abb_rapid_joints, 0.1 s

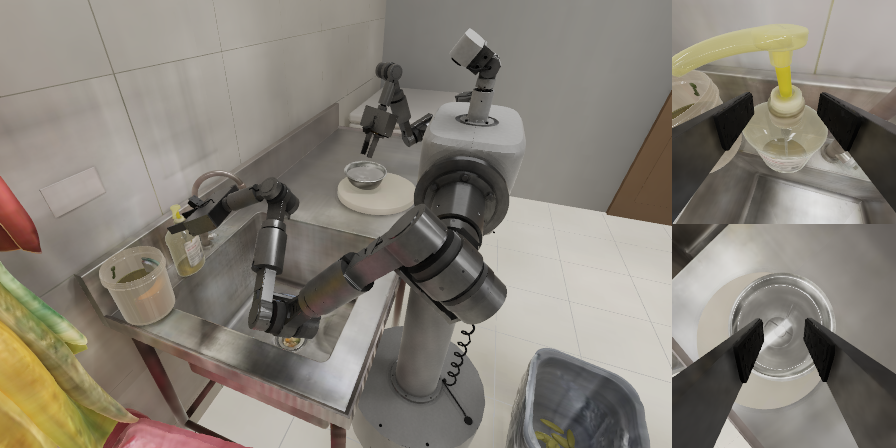R joints 157 -42 -96 -104 93 136 -2, 381 -444 517, 20 32 -93, 77 -63 -5, 38. L joints -129 -91 149 -98 27 95 -63, 719 236 515, 88 19 -43, 21 -98 -1, 64. Camera 9 804 1052, 31 -76 -56, -93 -38 0
T_ROB_R: MoveAbsJ [156.6,-42.5,-96.3,-104.1,93.2,135.6,-2.2], vmax, fine, tool0;
T_ROB_R: g_MoveTo 38.0;
T_ROB_L: MoveAbsJ [-129.1,-91.4,149.3,-97.8,27.4,95.1,-63.1], vmax, fine, tool0;
T_ROB_L: g_MoveTo 64.1;

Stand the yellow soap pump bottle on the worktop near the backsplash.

T_ROB_R: g_MoveTo 37.9;
T_ROB_L: g_MoveTo 21.2;
